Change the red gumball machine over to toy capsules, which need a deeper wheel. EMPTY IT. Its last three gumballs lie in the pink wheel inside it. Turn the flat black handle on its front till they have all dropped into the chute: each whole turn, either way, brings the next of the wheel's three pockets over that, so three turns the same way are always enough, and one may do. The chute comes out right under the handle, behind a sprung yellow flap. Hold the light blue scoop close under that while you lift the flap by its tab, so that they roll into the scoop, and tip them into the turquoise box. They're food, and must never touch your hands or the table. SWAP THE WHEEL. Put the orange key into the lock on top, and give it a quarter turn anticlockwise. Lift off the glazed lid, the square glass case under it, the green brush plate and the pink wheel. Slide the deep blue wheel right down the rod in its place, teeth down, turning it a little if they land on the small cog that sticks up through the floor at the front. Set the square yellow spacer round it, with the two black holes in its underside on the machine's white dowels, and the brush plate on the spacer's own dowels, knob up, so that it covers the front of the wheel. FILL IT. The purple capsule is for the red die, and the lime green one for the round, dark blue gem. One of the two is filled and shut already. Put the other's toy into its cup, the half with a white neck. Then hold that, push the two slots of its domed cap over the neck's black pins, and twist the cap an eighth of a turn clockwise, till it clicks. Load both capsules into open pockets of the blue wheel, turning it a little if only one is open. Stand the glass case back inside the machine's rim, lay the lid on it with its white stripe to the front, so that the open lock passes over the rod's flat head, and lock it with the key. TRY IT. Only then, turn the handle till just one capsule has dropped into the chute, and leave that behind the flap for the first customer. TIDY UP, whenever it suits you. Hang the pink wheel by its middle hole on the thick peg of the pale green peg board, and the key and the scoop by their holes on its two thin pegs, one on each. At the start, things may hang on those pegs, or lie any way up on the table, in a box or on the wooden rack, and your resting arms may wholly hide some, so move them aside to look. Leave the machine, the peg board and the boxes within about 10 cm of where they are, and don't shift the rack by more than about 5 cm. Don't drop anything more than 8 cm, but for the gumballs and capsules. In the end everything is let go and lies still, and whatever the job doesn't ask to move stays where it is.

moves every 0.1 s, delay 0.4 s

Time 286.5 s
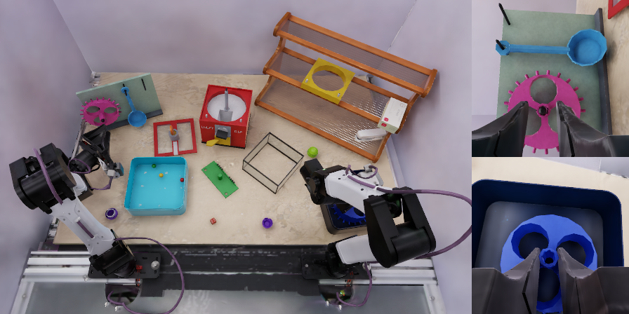C562 R601723337589542520524494403019 L402712387560505580503600492031

R446449540497476499490
R443452541497475498490
R442453542497474498490
R439454544498473498490
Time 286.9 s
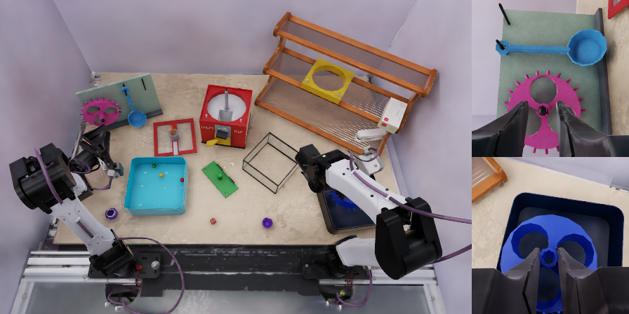C562 R593708345585543531535499406019 L402712387560505580503600492031

R437455547499472499490
R433455549500472500490
R431456550501471501490
R427457550501470502490
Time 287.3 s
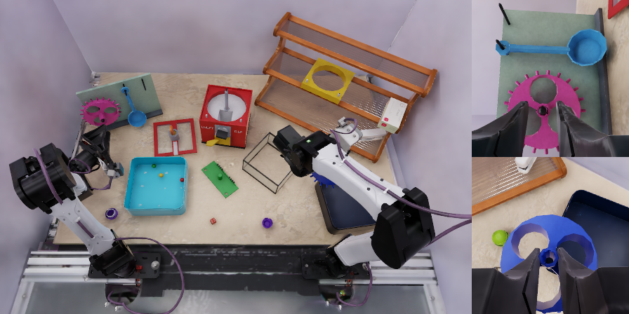C562 R575695358574543551557498418019 L402712387560505580503600492031

R425461549500469503490
R423461549500468504490
R420462549500467505490
R419462548500466505490
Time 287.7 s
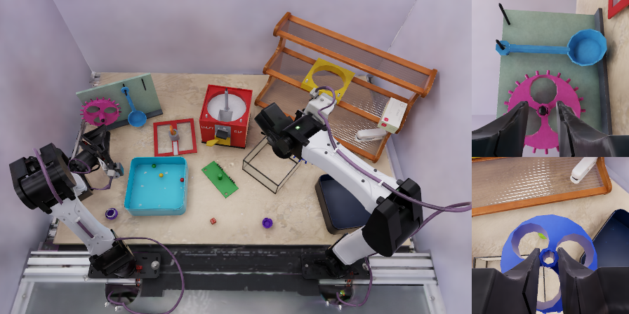C562 R555682374558542570578494438019 L402712387560505580503600492031

R418464547500465505490
R417465545500464505490
R424467541501468506490
R430469537503471507490
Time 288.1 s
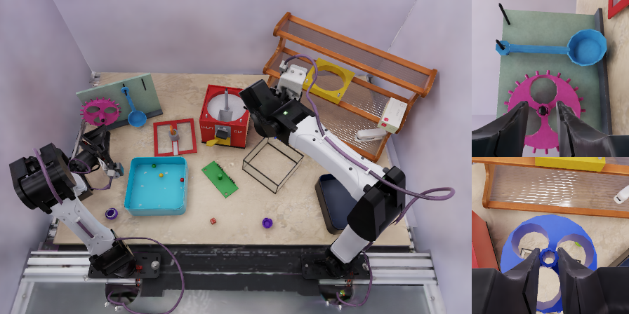C562 R538675386542543580590492457019 L402712387560505580503600492031

R439472530503474507490
R444476525502476506490
R445477523502477507490
R447479523503477507490
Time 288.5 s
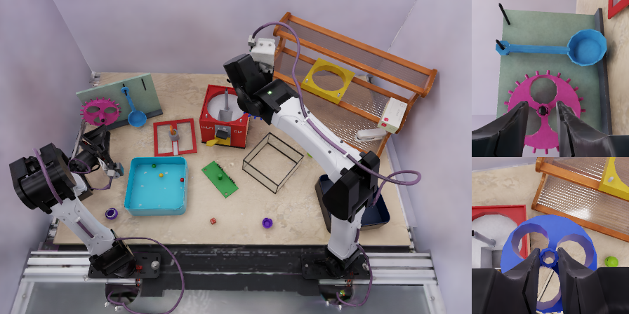C562 R517668402517546587598491485019 L402712387560505580503600492031

R454483521506481509490
R461485521508486510490
R473493513507490509490
R480495509507492509490
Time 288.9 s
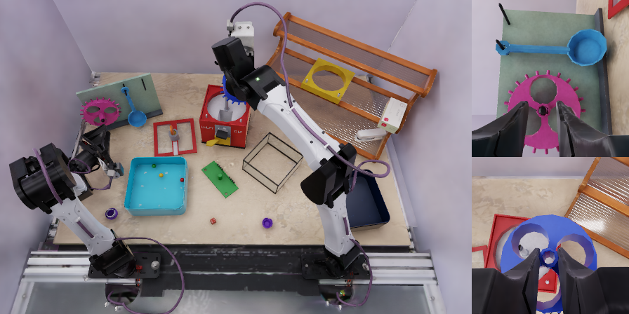C562 R505665410503546589600494500019 L402712387560505580503600492031

R486497504505493509490
R489490500505494509490
R491486498504494508490
R491489497503494507490
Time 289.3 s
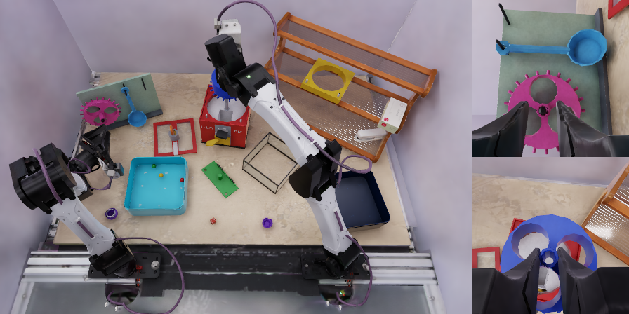C562 R497672415495547588599493509019 L402712387560505580503600492031

R491489498502494506490
R490489498502494506490
R490489498501494506490
R490489498501494506490
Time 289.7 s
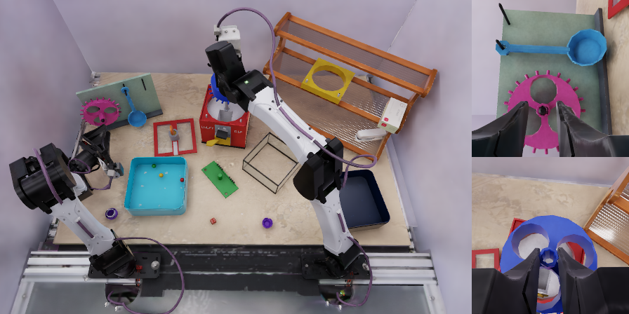C562 R497673415494545589599495509019 L402712387560505580503600492031

R490489498501494506490
R490489498501494506490
R491489498501495505490
R491489498502495505490
R493489498502496504490
R495489498502498503490
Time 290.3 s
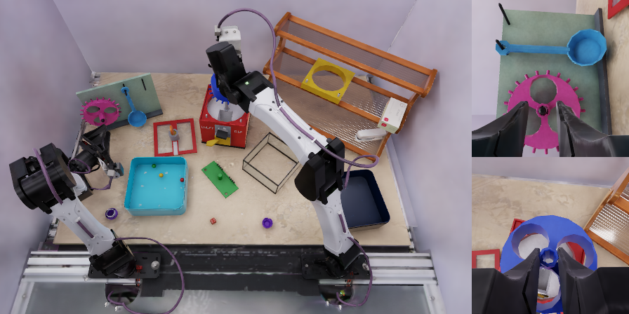C562 R497673415494544589599495509019 L402712387560505580503600492031

R499486498503500502490
R500486499503500502490
R500487499503500502490
R500489499
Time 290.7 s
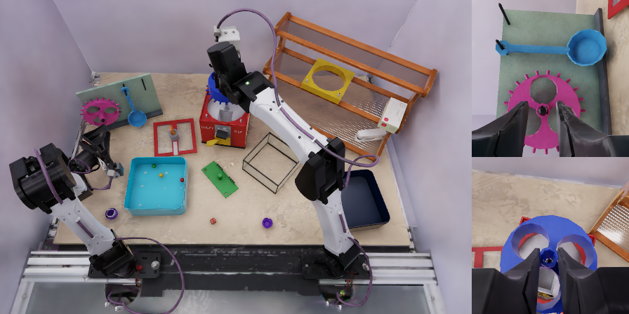C562 R495674415488545588599498514019 L402712387560505580503600492031

R500493500
R500498501
R500501502
R501502502
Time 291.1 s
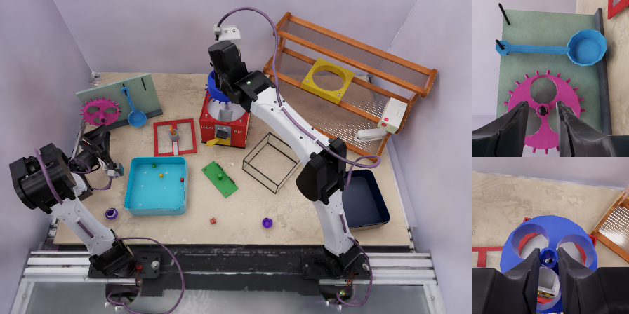C562 R494672414487544589599500515019 L402712387560505580503600492031

R501503502
R501503501
R501503501
R501504501
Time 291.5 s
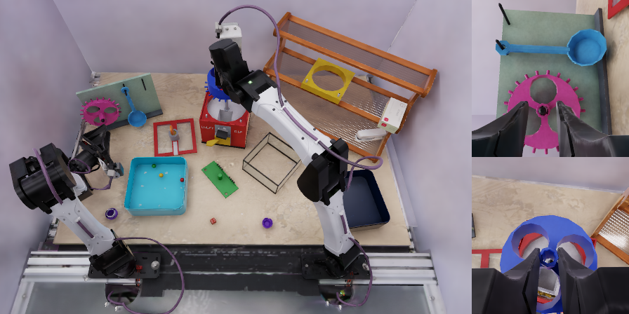C562 R494670415486543589599501515019 L402712387560505580503600492031

R501504501
R501504501
R500504500
R500504500
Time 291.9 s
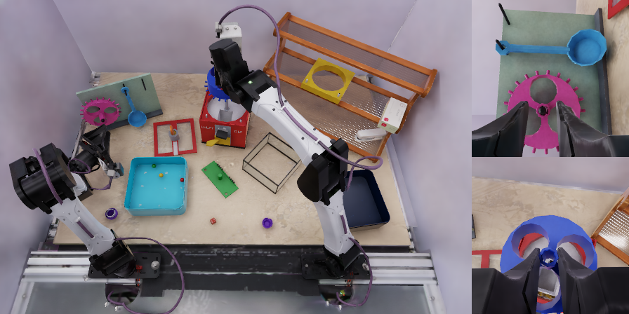C562 R494670415487542590599501515019 L402712387560505580503600492031

R500503500
R500502501
hold
hold
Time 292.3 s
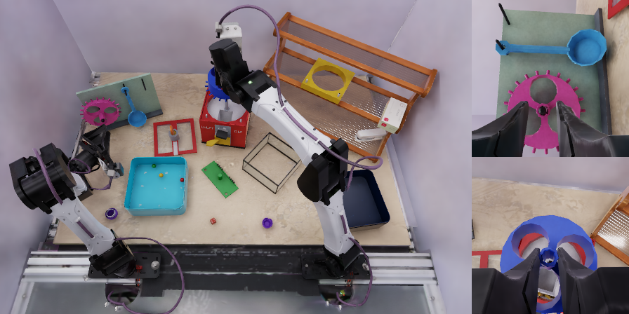C562 R495670415487542590599500514019 L402712387560505580503600492031

R499504500
R499507500501500500490
R500507500
R501505499
R501496498504499502490
R501490498505499503490
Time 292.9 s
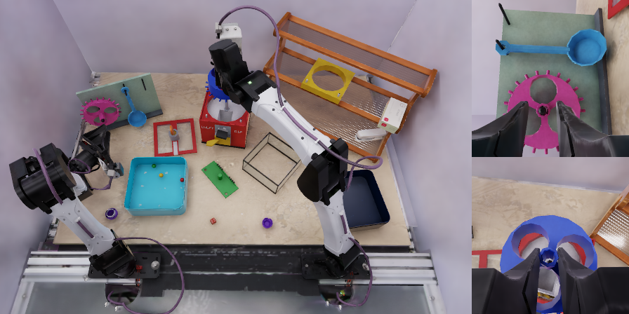C562 R495671415487543590599500514019 L402712387560505580503600492031

R502487498504499503490
R502483499504500503490
R501483499503500502490
R501484498503500502490
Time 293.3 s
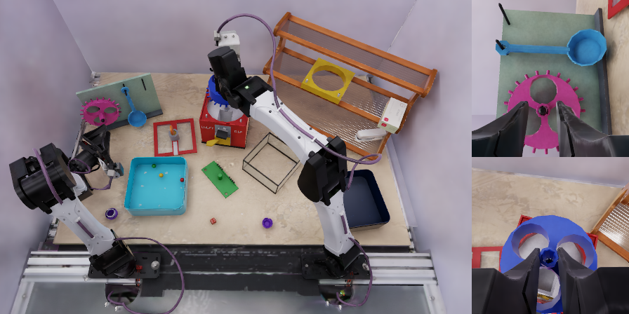C562 R495678415488544589599498514019 L402712387560505580503600492031

R501484498503500503490
R502484499503500502490
R501487499502500502490
R500494499
hold
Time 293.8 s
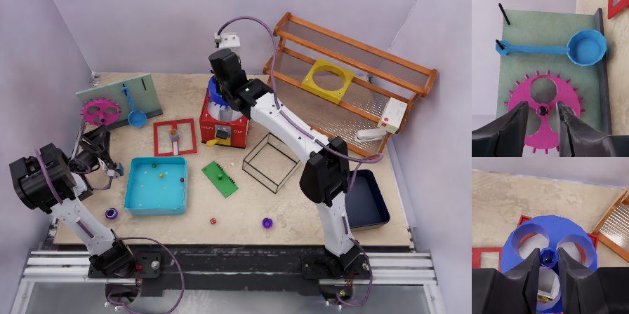C562 R495677415488543590599498515019 L402712387560505580503600492031

R499504501
R500504501
R500504501
R499504500
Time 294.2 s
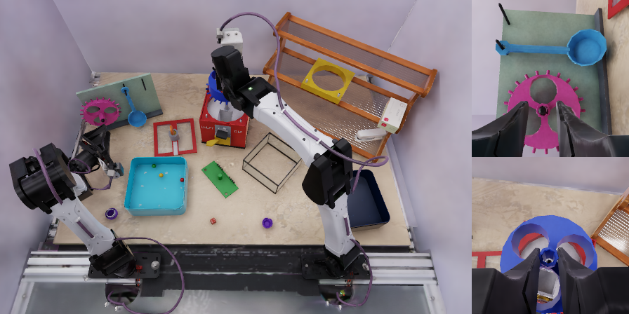C562 R495673415487540591599500515019 L402712387560505580503600492031

R499504500
R499504500
R500504501
R499504501
R499503500
R499504500
R499506500
R500506501
R499506501
R499505501
R499504500
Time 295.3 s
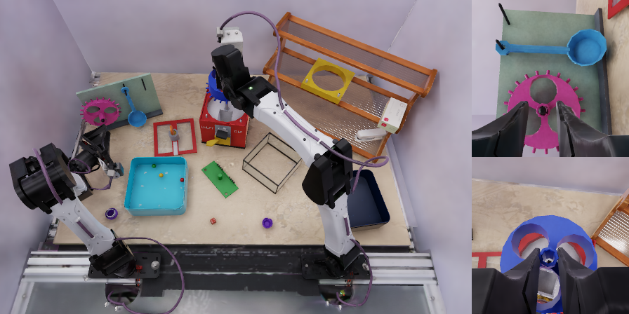C562 R495672415486540591599500515019 L402712387560505580503600492031

R499502500
hold
hold
hold
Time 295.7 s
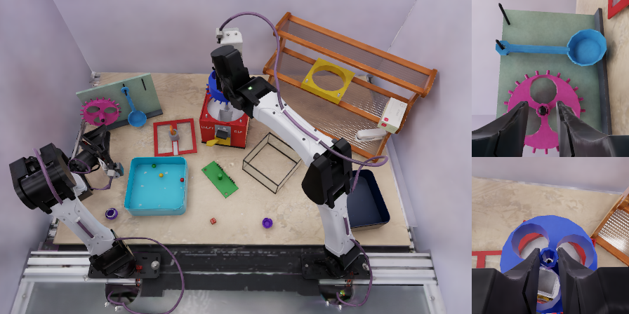C562 R495674415487541590599499515019 L402712387560505580503600492031

R500503500
R500505500
R500507500
R499510500
R500512500
R500511500
R500510500
R499508499
R500507499
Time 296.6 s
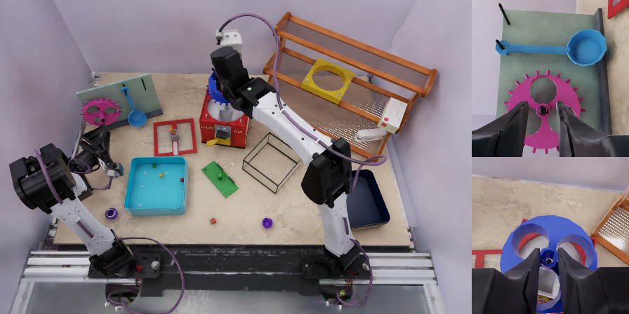C562 R495675415487541590599499515019 L402712387560505580503600492031

R500506499
R501506499
R501505499
R501502499
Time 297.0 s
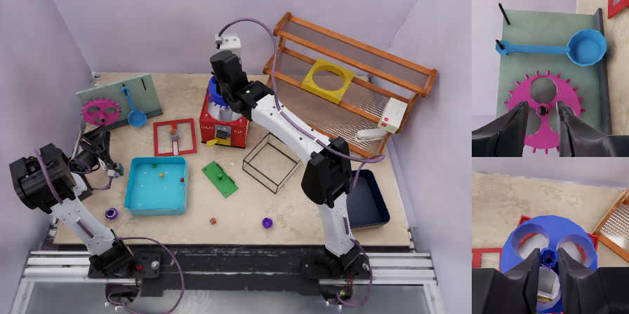C562 R495679415487542590599498515019 L402712387560505580503600492031

R501496499502499502490
R501495498502499502490
R501495498502499502490
R500495498502499502490
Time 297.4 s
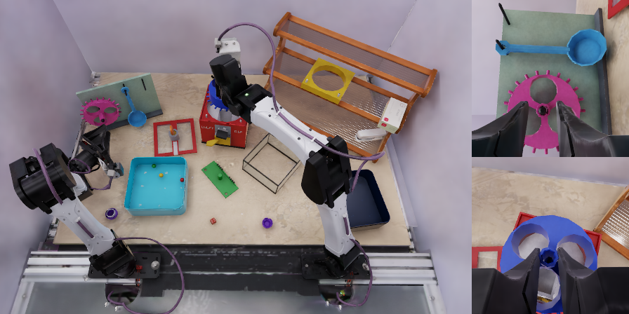C562 R495682415487543590599498515019 L402712387560505580503600492031

R500492498502499502490
R500490498502499502490
R500490498
R500490498
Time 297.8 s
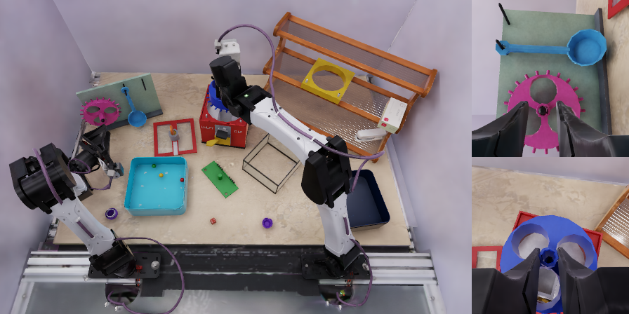C562 R495683415487543590599498515019 L402712387560505580503600492031

R500492499
R500496499
hold
R499503499
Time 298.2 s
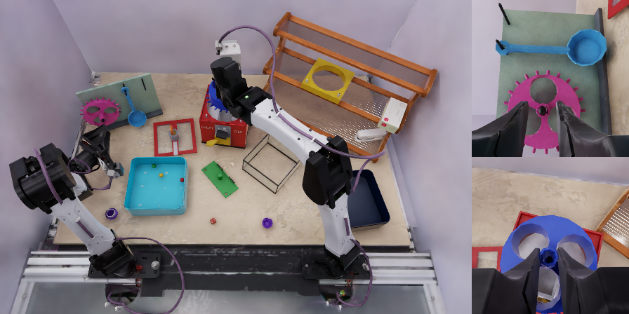C562 R495682415487541590599499515019 L402712387560505580503600492031

R499502500
R500502500
R500502500
R500502500
